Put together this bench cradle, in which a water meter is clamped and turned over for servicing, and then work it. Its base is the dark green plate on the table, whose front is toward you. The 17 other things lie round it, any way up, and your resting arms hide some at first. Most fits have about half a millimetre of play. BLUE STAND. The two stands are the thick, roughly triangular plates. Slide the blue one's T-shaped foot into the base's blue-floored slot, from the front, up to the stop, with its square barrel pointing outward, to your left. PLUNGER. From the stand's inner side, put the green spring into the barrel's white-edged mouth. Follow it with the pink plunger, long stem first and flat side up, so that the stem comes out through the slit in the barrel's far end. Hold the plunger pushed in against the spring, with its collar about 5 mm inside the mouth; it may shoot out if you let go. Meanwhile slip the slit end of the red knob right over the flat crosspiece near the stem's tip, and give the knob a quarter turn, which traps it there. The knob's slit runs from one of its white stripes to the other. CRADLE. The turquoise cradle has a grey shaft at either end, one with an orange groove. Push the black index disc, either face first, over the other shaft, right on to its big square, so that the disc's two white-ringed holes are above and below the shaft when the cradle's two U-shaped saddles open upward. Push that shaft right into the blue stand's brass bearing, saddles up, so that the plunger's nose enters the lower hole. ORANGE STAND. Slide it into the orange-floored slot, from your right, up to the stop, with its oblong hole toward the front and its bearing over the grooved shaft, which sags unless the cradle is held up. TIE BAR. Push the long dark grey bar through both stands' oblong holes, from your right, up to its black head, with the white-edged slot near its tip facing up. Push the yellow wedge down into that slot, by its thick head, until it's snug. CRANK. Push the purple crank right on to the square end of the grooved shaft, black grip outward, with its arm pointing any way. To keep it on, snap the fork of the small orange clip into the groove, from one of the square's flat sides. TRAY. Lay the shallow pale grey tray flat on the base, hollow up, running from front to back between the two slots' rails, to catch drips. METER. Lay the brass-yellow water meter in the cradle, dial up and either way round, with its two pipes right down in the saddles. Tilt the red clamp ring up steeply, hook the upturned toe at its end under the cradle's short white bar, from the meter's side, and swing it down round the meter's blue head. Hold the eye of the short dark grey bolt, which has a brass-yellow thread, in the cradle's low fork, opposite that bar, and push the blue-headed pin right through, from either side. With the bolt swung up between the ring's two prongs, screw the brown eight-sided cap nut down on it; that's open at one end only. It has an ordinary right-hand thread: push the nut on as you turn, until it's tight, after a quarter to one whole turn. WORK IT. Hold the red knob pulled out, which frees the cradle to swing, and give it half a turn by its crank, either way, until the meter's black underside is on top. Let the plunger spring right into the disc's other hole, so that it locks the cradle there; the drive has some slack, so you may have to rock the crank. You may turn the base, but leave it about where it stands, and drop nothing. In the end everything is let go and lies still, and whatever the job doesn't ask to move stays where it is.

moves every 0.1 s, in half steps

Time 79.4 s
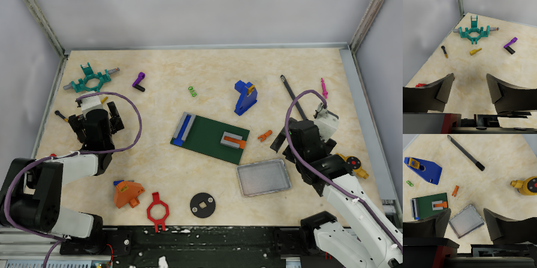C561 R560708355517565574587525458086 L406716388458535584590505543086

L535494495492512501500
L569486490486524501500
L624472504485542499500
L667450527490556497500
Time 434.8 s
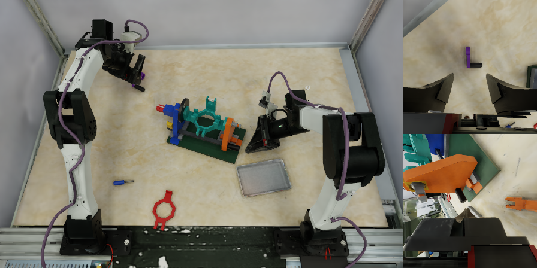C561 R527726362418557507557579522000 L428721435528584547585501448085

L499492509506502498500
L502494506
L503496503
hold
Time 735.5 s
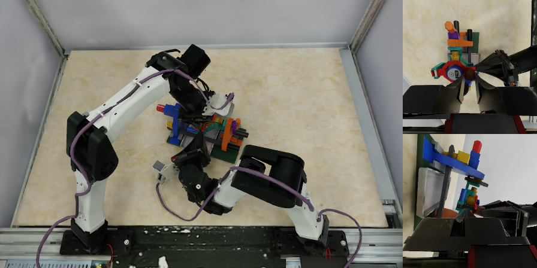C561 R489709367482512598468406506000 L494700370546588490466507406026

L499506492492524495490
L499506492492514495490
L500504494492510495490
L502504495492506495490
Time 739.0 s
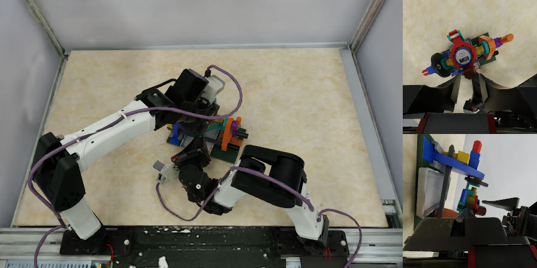C561 R489709367482512598468406506000 L492700372535580549578504438048

L500492504510434487500
L500492504509456490500
L498494507508472493500
L497494508507480495500
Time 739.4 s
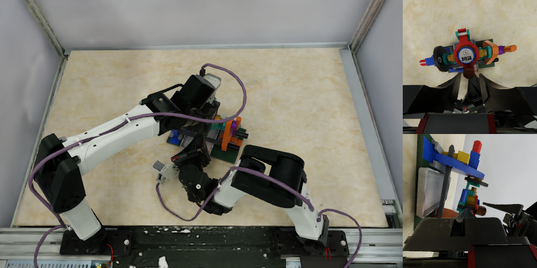C561 R489709367482512598468406506000 L493699371527578556589503454048

L497496508507486495500
L498496505506488498500
L500496504506490498500
L501496502506494498500
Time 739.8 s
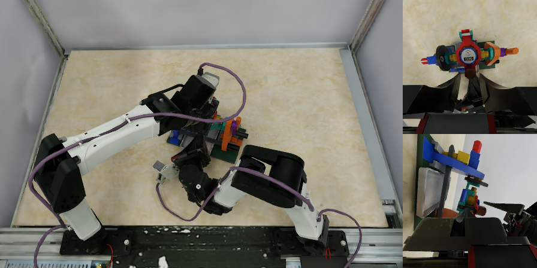C561 R489709367482512598468406506000 L492699372525578558590503457048

L501498502505496496500
hold
hold
L501490502
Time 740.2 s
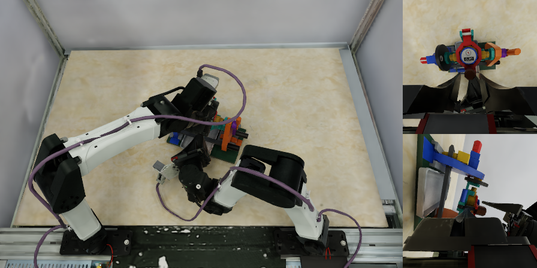C561 R489709367482512598468406506000 L492700372524577559591503459048

L503490501
L500494500
hold
hold
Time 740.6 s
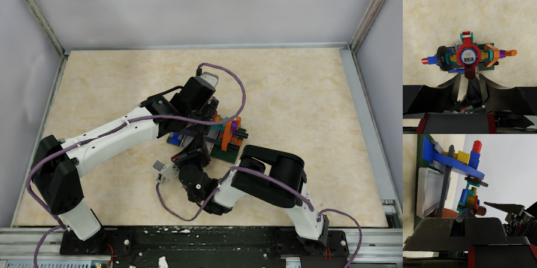C561 R489709367482512598468406506000 L492698372525576560591502459048

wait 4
L495506498493498505500
L492510497488494507500
L493510498483492506492
L497508503483490506492
L502508510485492506489
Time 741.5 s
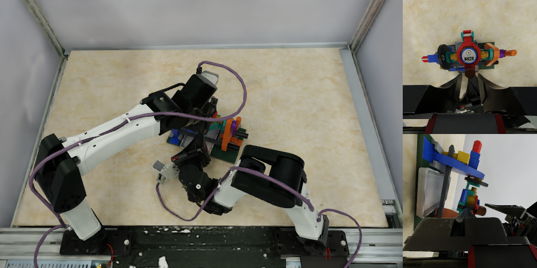C561 R489709367482512598468406506000 L492698372523578558592502461041

L504510511485494506494
L502510510489494504500
L499510509490494502463
L497512503493496503464
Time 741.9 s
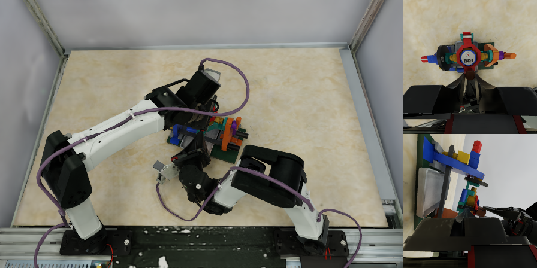C561 R489709367482512598468406506000 L493698373521580556593502462025

L497510503493496503475
L498510505493498503475
L498510505493498503475
L498510505494498502490
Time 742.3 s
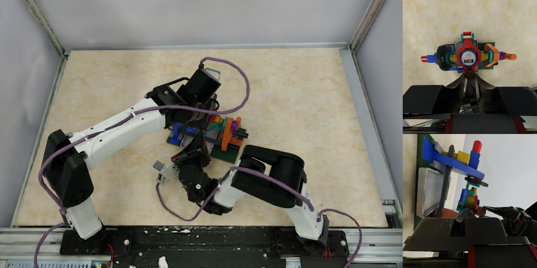C561 R489709367482512598468406506000 L493698373521581555593501463025

L498510501
L498508501
L498508501
L498508501
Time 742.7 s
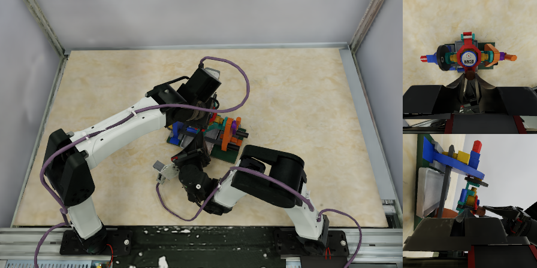C561 R489709367482512598468406506000 L493698373520581555593501463025

L498508501
L498508501
L498508501
L498506501
L498506501
L498506501
L508506499501528502490
L516506498501558504490
L517508494506574504490
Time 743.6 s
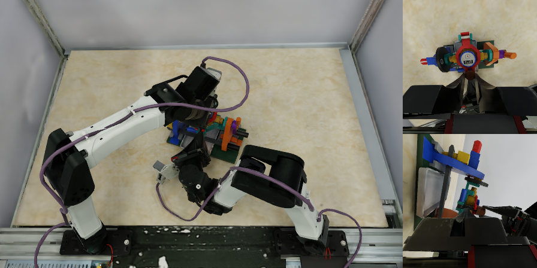C561 R489709367482512598468406506000 L493698374525582551589501454025

L513510489510578503490
L511512485511578500490
L511512483509578501490
L510512481507578502490
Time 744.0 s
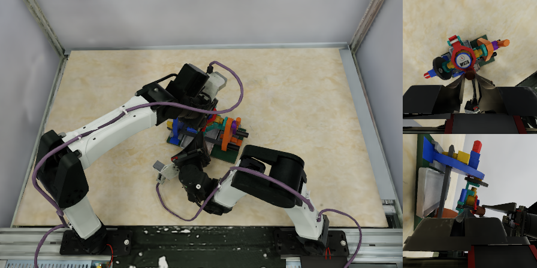C561 R489709367482512598468406506000 L494698373541581543570503429025

L507514480505578502490
L507516478505578502490
L504516477506580504490
L503518473506580504490
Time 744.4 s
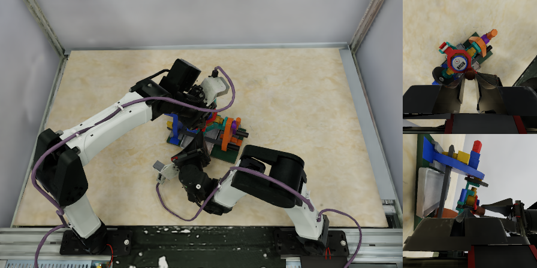C561 R489709367482512598468406506000 L495698372553579530545503411025

L500518472505580507490
L498518473503578507490
L497518471501578508490
L500500500500500500490
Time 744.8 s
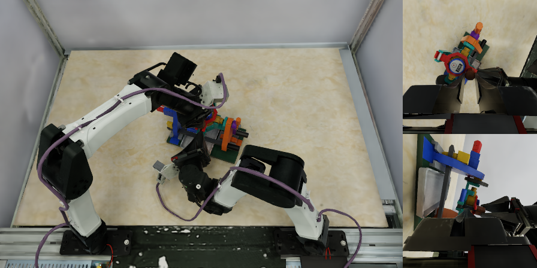C561 R489709367482512598468406506000 L494698372559580515518505402025

L500500500500500500490
L500502500500492500490
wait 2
L496506491498510505490
L494508483493520509490
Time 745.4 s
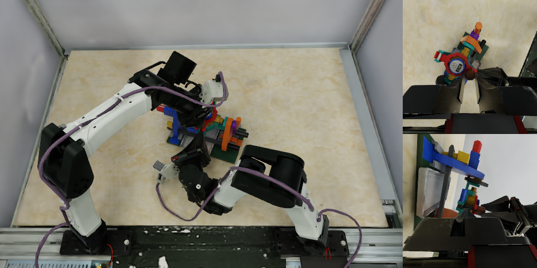C561 R489709367482512598468406506000 L494698372559580514519503402025

L496508484491526510490
L497508486491528510490
L499508486494530507490
L499510487500534504490
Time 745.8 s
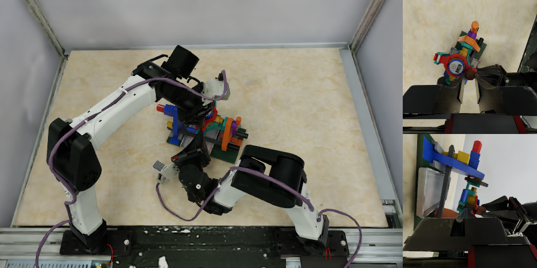C561 R489709367482512598468406506000 L495698372557582506511500401025

L499510486503536503490
L501510485504536500490
L501510485504538500490
L500510483503538501490
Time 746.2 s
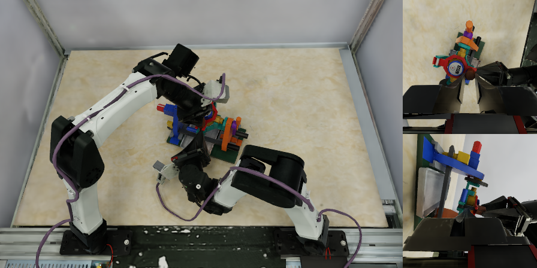C561 R489709367482512598468406506000 L494698372558581501500501400025

L500510483503538501490
L500500500500500500490
L500500500500500500490
hold
